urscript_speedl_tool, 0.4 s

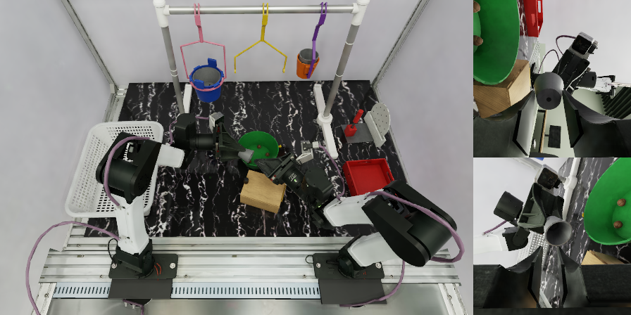R 60 701 400, -62 3 78, 37 89 26, 20. L 0 720 449, 100 9 4, 8 -100 5, 35. Camera 850, -2 86 51, 100 2 0

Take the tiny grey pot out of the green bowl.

speedl(in_tool([0.000, 0.001, 0.001, 0.00, 0.00, 0.00]), a=5) # right
rq_move(194) # right
speedl(in_tool([0.001, 0.000, 0.000, 0.00, 0.01, 0.02]), a=5) # left
rq_move(189) # left
